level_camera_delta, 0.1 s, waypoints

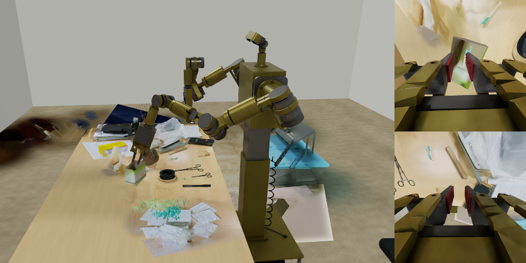R -54 664 2027, 0 100 0, -19 0 98, 21. L -318 762 1650, -35 93 5, 93 36 -6, 22. Camera 862, 0 34 94, 100 0 0

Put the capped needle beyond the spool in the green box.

R500500500500500500502 L500500500500499500501
